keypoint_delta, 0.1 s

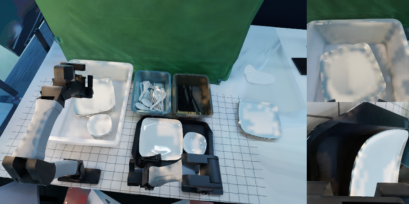R 57 941 225, 4 67 74, 4 -74 67, 20. L -311 714 474, 6 70 71, 100 1 -9, 73. Camera 966, 2 86 51, 100 -3 0

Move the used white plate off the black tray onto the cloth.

R505518499506478524504480511 L500500500500500500500500500
